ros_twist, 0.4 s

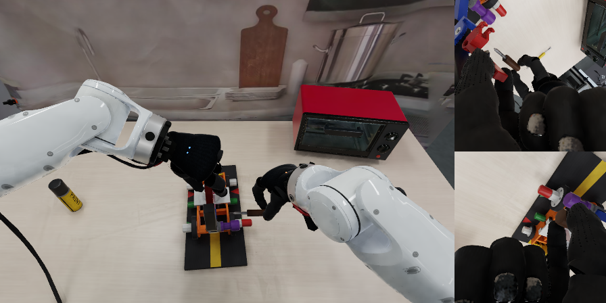R 371 -84 206, -30 49 -82, -94 0 34, 10, tips 3 -145 188, 7 -163 182, -4 -127 90, 6 -125 86, 10 -127 69. L 370 29 289, 2 0 -100, 6 -100 0, 10, tips -15 149 186, -14 161 176, -11 134 94, -1 132 79, 10 126 67. Camera 93 -15 699, 68 1 -73, 0 -100 -2

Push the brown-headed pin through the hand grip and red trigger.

right_twist: {linear: {x: -0.002, y: 0.036, z: 0.010}, angular: {x: 0.01, y: 0.02, z: 0.07}}
right_gripper: {position: 0.000}
right_thumb: {thumb_x: 0.000, thumb_y: 0.000, thumb_z: 0.000}
right_index: {index_x: 0.000, index_y: 0.000, index_z: 0.000}
right_middle: {middle_x: 0.000, middle_y: 0.000, middle_z: 0.000}
right_ring: {ring_x: 0.000, ring_y: 0.000, ring_z: 0.000}
right_little: {little_x: 0.000, little_y: 0.000, little_z: 0.000}
left_twist: {linear: {x: -0.001, y: -0.002, z: 0.002}, angular: {x: -0.02, y: 0.01, z: 0.00}}
left_gripper: {position: 0.000}
left_thumb: {thumb_x: 0.000, thumb_y: 0.000, thumb_z: 0.000}
left_index: {index_x: 0.000, index_y: 0.000, index_z: 0.000}
left_middle: {middle_x: 0.000, middle_y: 0.000, middle_z: 0.000}
left_ring: {ring_x: 0.000, ring_y: 0.000, ring_z: 0.000}
left_little: {little_x: 0.000, little_y: 0.000, little_z: 0.000}
